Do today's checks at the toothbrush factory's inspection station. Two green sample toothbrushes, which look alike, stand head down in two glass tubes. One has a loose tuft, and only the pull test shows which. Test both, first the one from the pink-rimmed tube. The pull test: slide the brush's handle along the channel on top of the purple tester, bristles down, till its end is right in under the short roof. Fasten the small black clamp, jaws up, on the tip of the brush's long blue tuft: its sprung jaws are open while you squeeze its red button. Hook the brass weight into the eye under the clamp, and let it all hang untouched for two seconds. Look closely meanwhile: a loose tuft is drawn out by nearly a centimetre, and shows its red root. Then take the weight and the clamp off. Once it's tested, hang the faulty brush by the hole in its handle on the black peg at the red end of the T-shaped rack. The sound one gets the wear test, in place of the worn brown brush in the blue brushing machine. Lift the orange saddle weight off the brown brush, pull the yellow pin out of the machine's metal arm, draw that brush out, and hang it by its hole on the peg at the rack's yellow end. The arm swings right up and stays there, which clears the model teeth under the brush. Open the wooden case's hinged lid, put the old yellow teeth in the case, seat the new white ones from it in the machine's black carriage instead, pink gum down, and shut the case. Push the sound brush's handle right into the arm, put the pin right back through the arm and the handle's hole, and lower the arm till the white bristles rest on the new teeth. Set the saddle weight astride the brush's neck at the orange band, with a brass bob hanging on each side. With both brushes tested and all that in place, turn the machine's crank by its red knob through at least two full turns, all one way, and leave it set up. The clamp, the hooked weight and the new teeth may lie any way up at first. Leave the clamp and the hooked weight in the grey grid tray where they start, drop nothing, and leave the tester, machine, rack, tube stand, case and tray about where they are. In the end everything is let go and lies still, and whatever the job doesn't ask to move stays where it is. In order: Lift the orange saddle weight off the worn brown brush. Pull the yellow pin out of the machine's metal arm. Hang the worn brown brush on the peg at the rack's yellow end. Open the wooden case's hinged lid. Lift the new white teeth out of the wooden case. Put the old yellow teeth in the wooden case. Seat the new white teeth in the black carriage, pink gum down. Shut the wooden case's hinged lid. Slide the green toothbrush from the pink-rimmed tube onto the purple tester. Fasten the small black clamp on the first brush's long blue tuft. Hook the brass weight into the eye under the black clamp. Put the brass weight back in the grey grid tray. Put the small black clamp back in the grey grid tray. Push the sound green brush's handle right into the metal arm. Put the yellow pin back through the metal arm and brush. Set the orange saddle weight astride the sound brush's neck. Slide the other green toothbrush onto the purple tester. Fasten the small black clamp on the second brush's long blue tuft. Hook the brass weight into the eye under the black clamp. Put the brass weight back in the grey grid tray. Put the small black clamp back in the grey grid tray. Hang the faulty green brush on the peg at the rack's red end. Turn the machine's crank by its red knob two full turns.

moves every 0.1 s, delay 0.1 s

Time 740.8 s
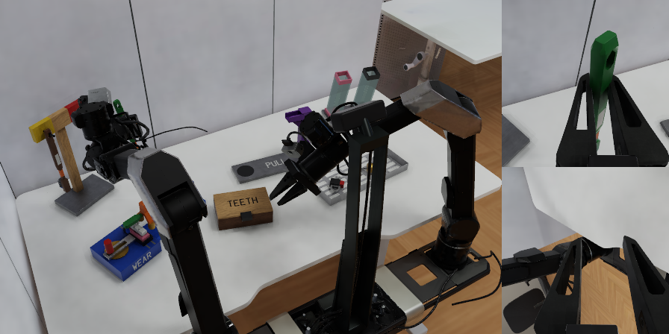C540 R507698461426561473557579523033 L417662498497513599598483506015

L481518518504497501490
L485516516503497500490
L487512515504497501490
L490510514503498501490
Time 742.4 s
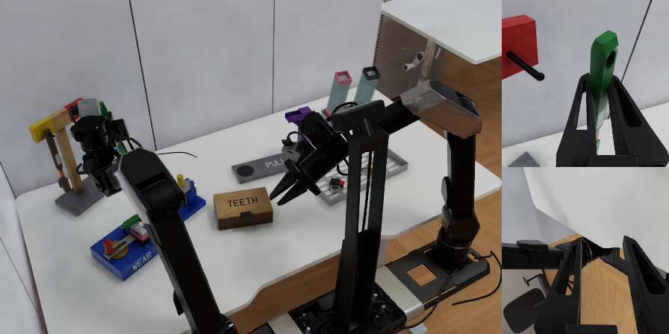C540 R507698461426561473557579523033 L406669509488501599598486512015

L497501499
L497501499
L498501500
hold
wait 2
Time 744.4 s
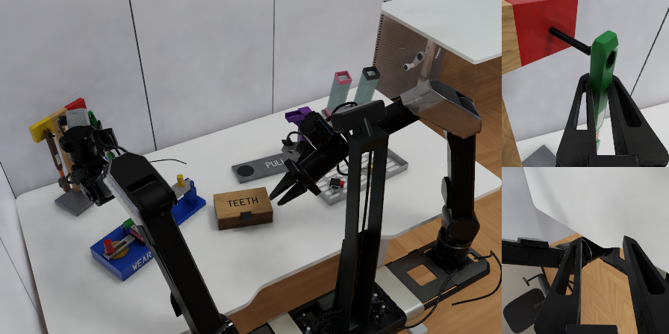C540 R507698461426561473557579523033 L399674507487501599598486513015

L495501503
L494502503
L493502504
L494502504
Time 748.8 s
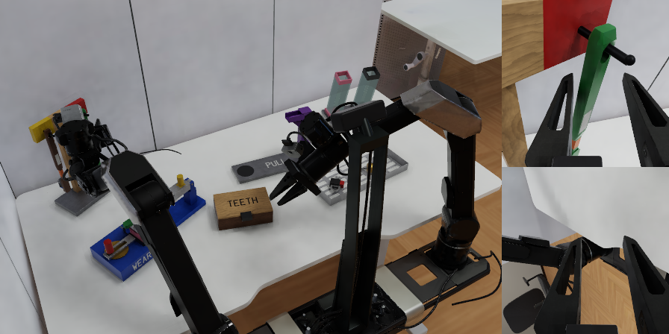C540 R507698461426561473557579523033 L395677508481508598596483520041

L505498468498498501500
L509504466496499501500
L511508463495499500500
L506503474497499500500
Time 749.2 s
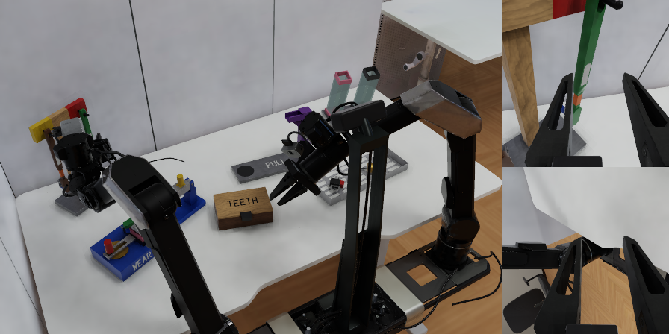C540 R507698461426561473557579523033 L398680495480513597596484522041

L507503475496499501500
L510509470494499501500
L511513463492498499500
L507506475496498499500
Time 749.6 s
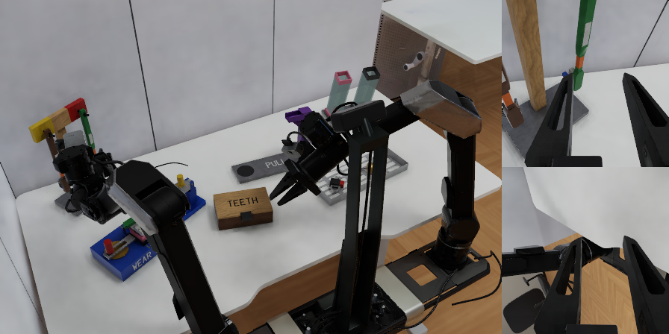C540 R507698461426561473557579523033 L401684484479521595596487524041

L508504475496498500500
L510509470494499500500
L511512464493498499500
L507505475496498500500
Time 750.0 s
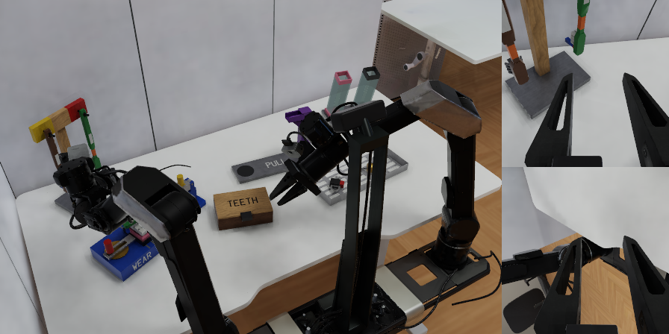C540 R507698461426561473557579523033 L404688474477529593596489527041

L508506475496499500500
L510510470494499500500
L511514464493498499500
L508506476496499500500
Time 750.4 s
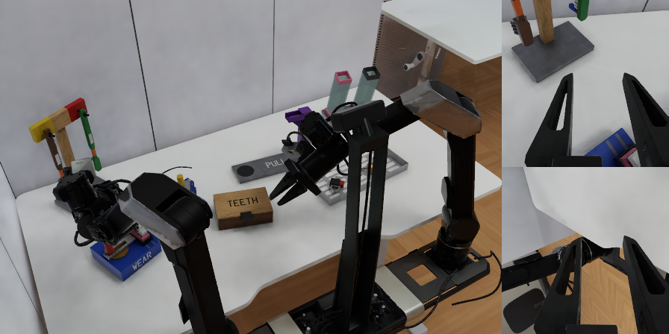C540 R507698461426561473557579523033 L407692465476536590596491528041

L507506476496498500500
L510510471494498500500
L512513464493498499500
L508506476496499500500
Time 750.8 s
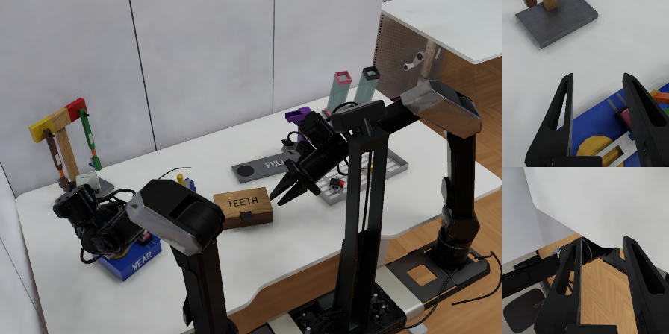C540 R507698461426561473557579523033 L411697453475544586595494530041

L507507476496498500500
L509510473495498500500
L509512470494497499500
L508508476495498500500
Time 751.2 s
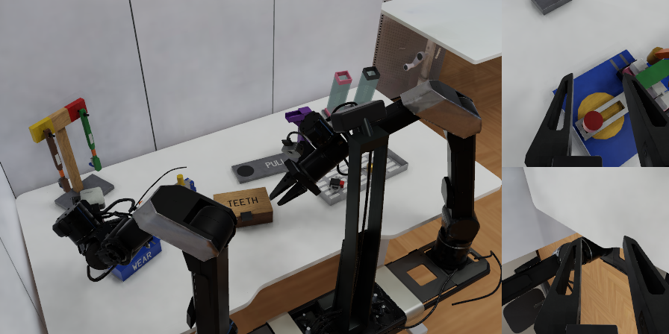C540 R507698461426561473557579523033 L413701445474550583595497532041

L507506481497499499500
L506505484498499499500
L504505486498498499500
L503504489498499500500
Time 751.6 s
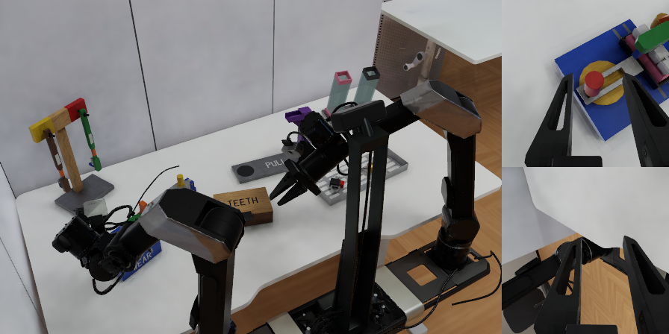C540 R507698461426561473557579523033 L415704437473554580594498533041

L503503491
L503503492499499499500
L503504492
L503503492498499500500
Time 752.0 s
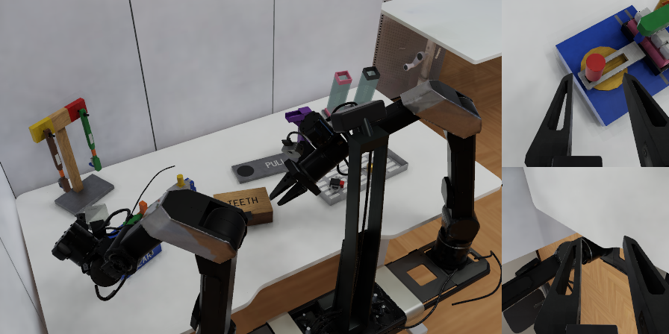C540 R507698461426561473557579523033 L416705435473556578594499533041

L503503492
L502501495
L501501497
hold
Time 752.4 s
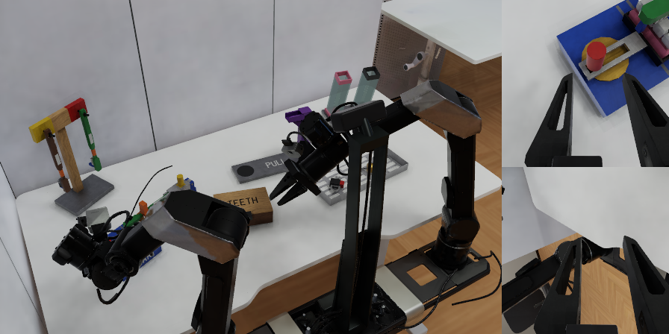C540 R507698461426561473557579523033 L417705433472557577594500534041

hold
hold
hold
hold
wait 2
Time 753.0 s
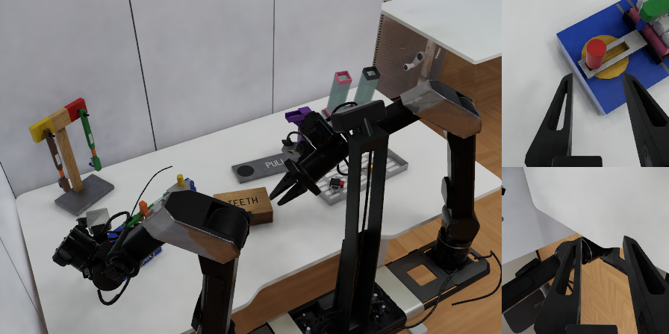C540 R507698461426561473557579523033 L417706432472557577594500534041

hold
L498507506500500499489
L497513511500500499489
L497516513500500499494
L498515511
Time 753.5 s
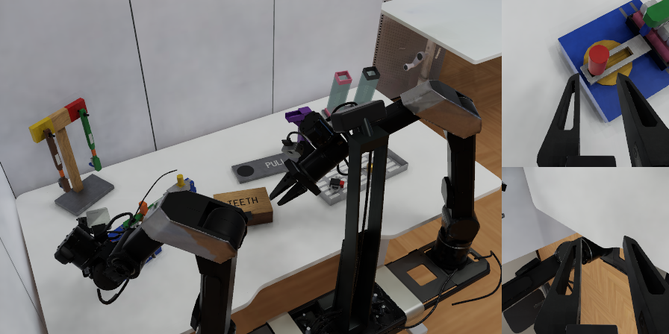C540 R507698461426561473557579523033 L416708435471556578594501535030

L499512509
L499510508
L499508507
L498508507
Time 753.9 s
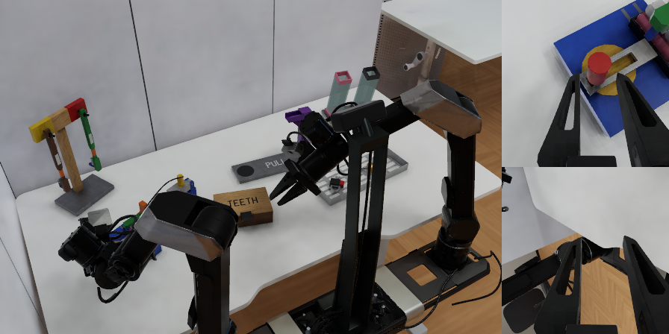C540 R507698461426561473557579523033 L415711438471556578594501535030

L498507507
L498508507
L499506505
L500505502
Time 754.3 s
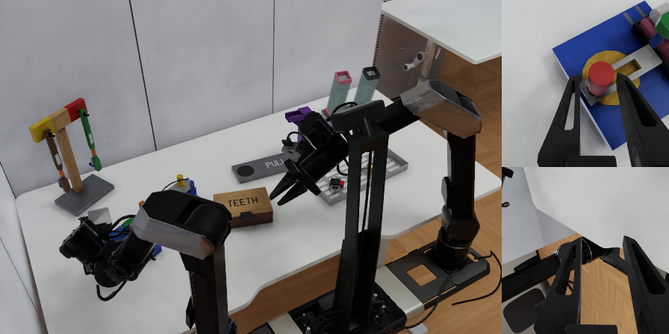C540 R507698461426561473557579523033 L414712440471556578594500535030

L500503501
L500502501500500499481
L500502501500500499481
L500502501499500499490
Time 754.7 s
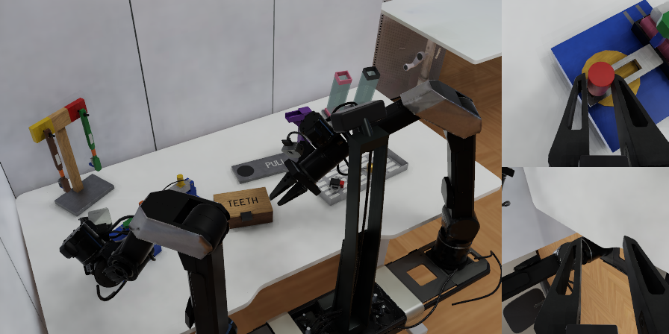C540 R507698461426561473557579523033 L414713440471556578594500534017

L500502500499500499494
L501502500500500499494
L501502500500500499494
L501501500500500499504
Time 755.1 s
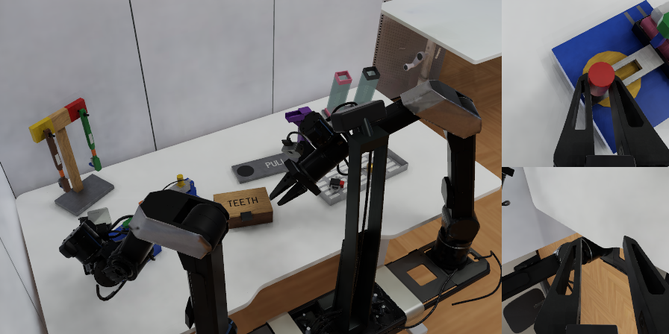C540 R507698461426561473557579523033 L414713440471556578594500535017

hold
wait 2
L505500499
L510499498
L514499499
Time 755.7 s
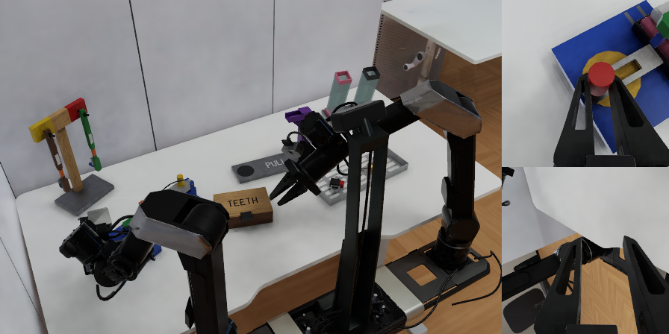C540 R507698461426561473557579523033 L415713440471556577594500535017

L516499502
L514499506
L514499510
L509500512
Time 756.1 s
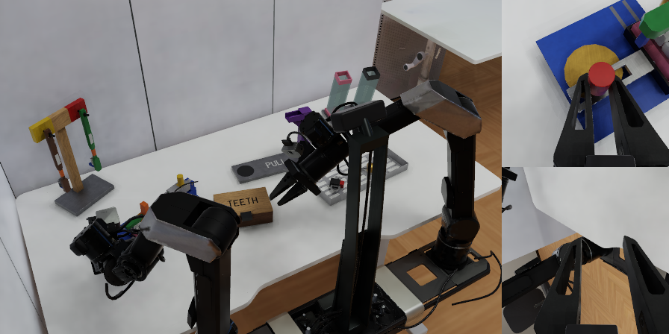C540 R507698461426561473557579523033 L420713442472556578594499535017

L504501512
L500500512
L497499512
L494499511
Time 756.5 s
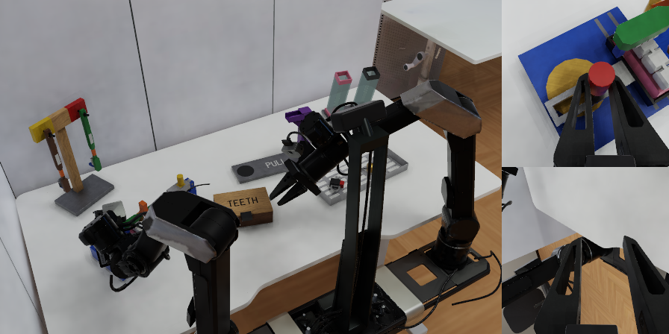C540 R507698461426561473557579523033 L420713446472556578594499535017

L491500510
L488500506
L486500503
L486500498
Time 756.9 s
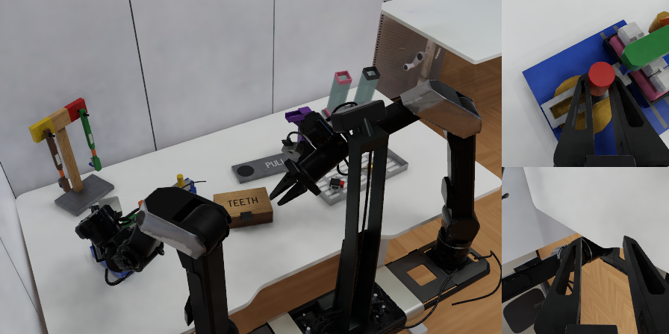C540 R507698461426561473557579523033 L417713449472556578594499534017

L486500496
L487500492
L488500489
L492500486500498501500
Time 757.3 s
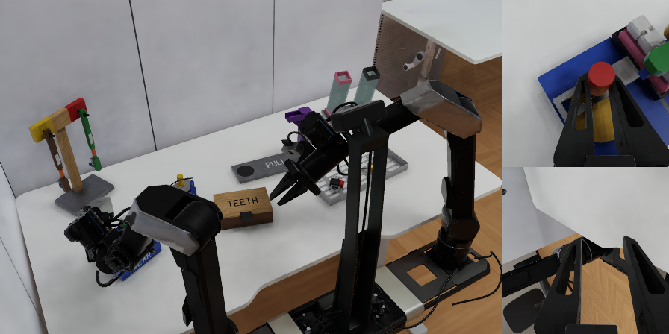C540 R507698461426561473557579523033 L413713447473556578594499533017

L497499485
L502499485
L505500485
L509500488
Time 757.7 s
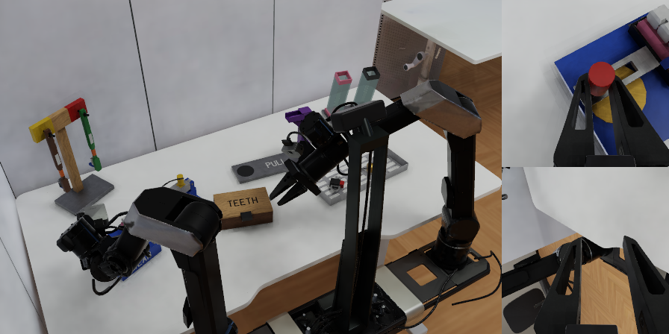C540 R507698461426561473557579523033 L412713443472556578594499534017

L510499490
L513499494
L514499498
L514499502
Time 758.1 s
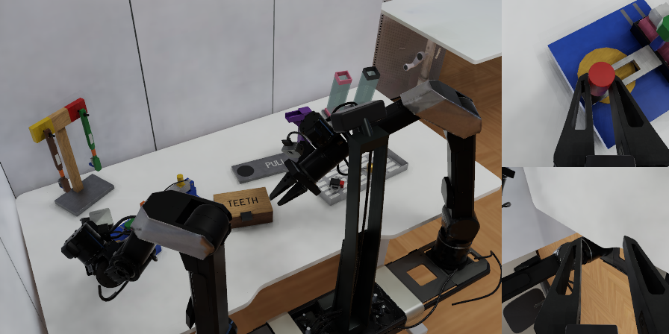C540 R507698461426561473557579523033 L415713440471556578594499535017

L513499505
L512499509
L509499511
L503499512
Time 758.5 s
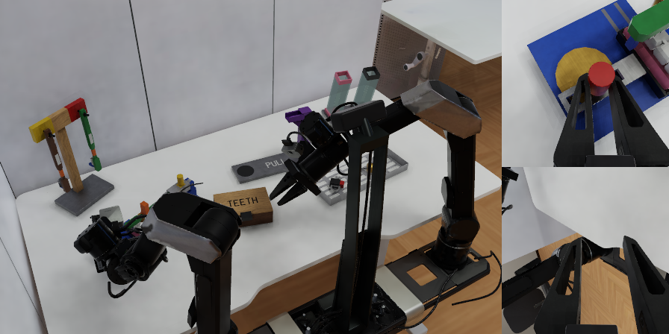C540 R507698461426561473557579523033 L420713443472556578594499535017

L500499512
L497499512
L494499512
L490500509
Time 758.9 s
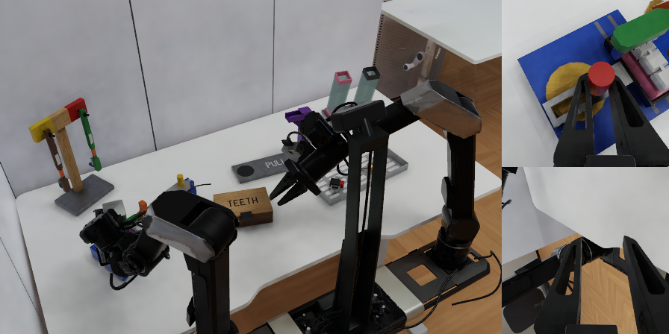C540 R507698461426561473557579523033 L420713447471556578594499535017

L488500506
L486500502
L486500500
L486500496
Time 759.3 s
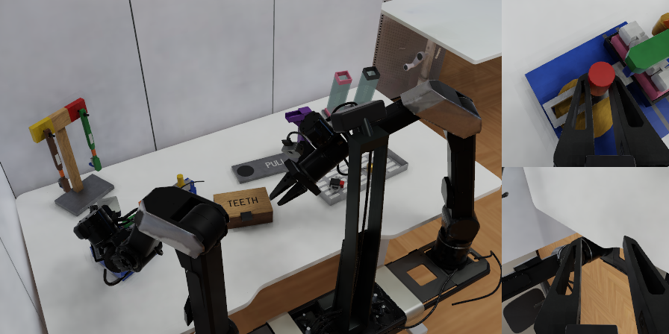C540 R507698461426561473557579523033 L416713449472556578594499534017

L486500493
L488500489
L490500486
L496499485
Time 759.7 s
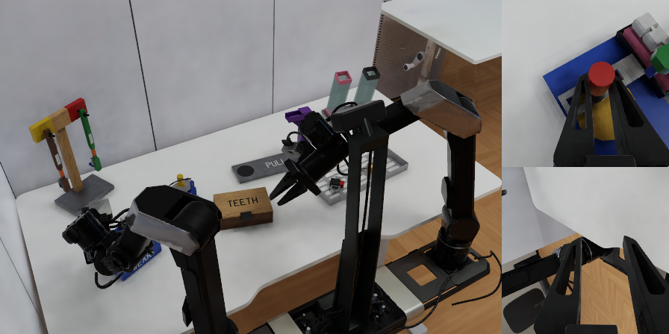C540 R507698461426561473557579523033 L413713447472556578594499534017

L501499485
L505499486
L508499488
L510499492
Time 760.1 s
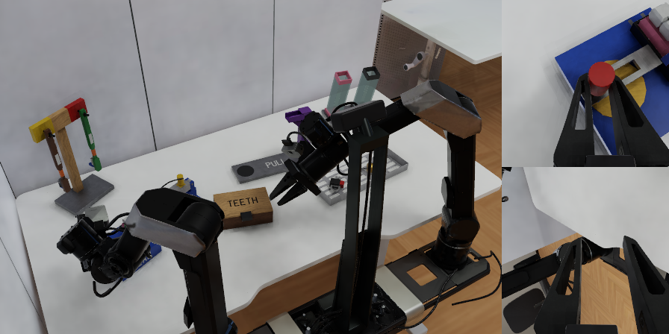C540 R507698461426561473557579523033 L413713441471556578594500535017

L510499495
L510499496
L510499499
L510499501
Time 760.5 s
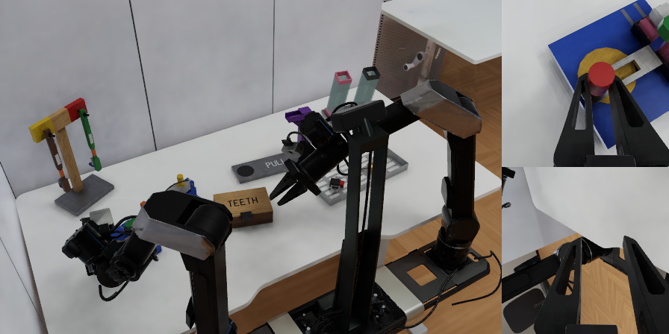C540 R507698461426561473557579523033 L416713440471556577594500535017

L510499502
L508499502
L504499502
hold
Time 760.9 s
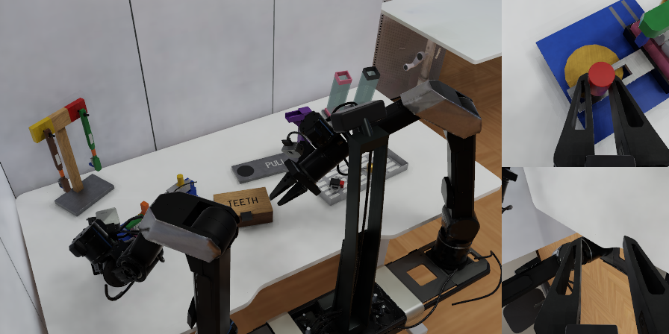C540 R507698461426561473557579523033 L418713440472556578594500535017

hold
hold
L500499500500500501519
L500499500500500501519
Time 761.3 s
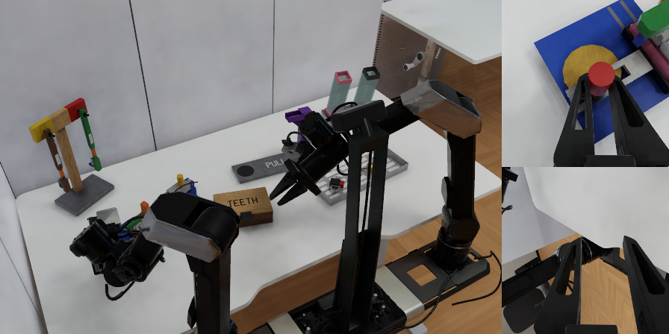C540 R507698461426561473557579523033 L419713440472556578594499535023

L499498500500500501511
L499498500
L499498500
L499498500
L501492492
L504486484
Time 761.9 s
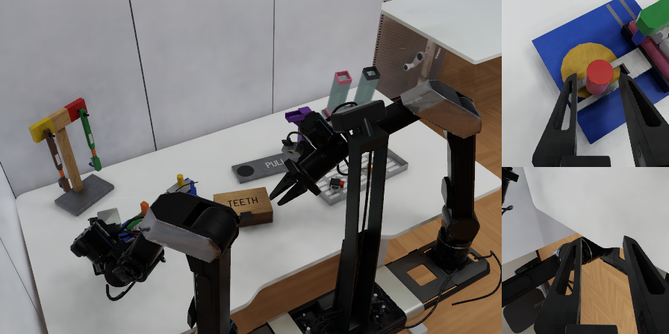C540 R507698461426561473557579523033 L419713440473557577594499534035

L503477480
L503472481501499502500
L501468488501499503500
L499467494501499503500
